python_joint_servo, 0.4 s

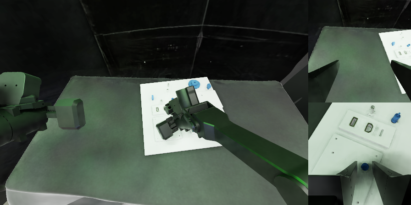R joints 22 113 75 -22 -6 -10, 432 -56 39, 43 29 -86, 55 -83 0, 25. L joints 1 70 74 -45 0 -1, 350 252 267, 74 1 -67, 2 -100 1, 86. Camera 175 -7 540, 57 6 -82, 5 -100 -4
right.servo_j([0.383, 1.967, 1.306, -0.378, -0.105, -0.168])
right.gripper.move(0.025)
left.servo_j([0.011, 1.222, 1.283, -0.789, -0.001, -0.012])
left.gripper.move(0.086)

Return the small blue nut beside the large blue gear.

right.servo_j([0.382, 1.972, 1.305, -0.374, -0.109, -0.177])
right.gripper.move(0.000)
